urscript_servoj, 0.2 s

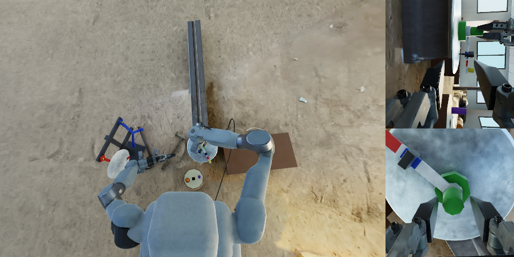R joints 18 70 -85 84 -15 -2 -65, 459 -69 204, 9 -10 -99, 35 94 -6, 39. L joints 44 -56 26 -37 -84 34 74, 401 122 151, 29 -95 -7, 0 -7 100, 33. Camera 79 -26 1516, 36 1 -93, 0 -100 -1
servoj([0.3081, 1.2211, -1.4892, 1.4742, -0.2609, -0.0283, -1.1330]) # right
rq_move(157) # right
servoj([0.7693, -0.9790, 0.4577, -0.6532, -1.4638, 0.5929, 1.2946]) # left
rq_move(171) # left

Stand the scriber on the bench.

servoj([0.2957, 1.2268, -1.4947, 1.4578, -0.2666, -0.0224, -1.1230]) # right
rq_move(171) # right
rq_move(170) # left
